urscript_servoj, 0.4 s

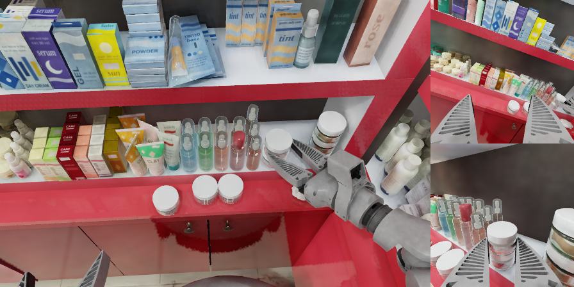R joints -75 -10 4 -100 -1 -21 37, 642 -136 62, 81 50 -31, 53 -85 0, 56. L joints 140 -17 -9 -167 -18 30 -11, 364 254 196, 94 -2 -34, 10 -94 32, 119. Camera 226 38 709, 57 -3 -82, -5 -100 0
servoj([-1.3010, -0.1689, 0.0737, -1.7439, -0.0174, -0.3586, 0.6451]) # right
rq_move(136) # right
servoj([2.4431, -0.2918, -0.1647, -2.9098, -0.3115, 0.5274, -0.1974]) # left
rq_move(3) # left

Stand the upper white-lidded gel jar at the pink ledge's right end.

servoj([-1.3067, -0.1706, 0.0778, -1.7658, -0.0159, -0.3752, 0.6481]) # right
rq_move(148) # right
